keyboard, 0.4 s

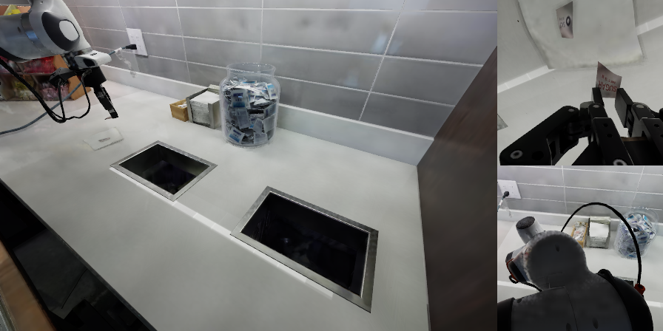R -512 324 733, 13 99 5, -55 3 83, 20. Camera 403, 1 61 79, 100 -2 0

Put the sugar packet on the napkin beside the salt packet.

> a21 f52 s17 q1 x20
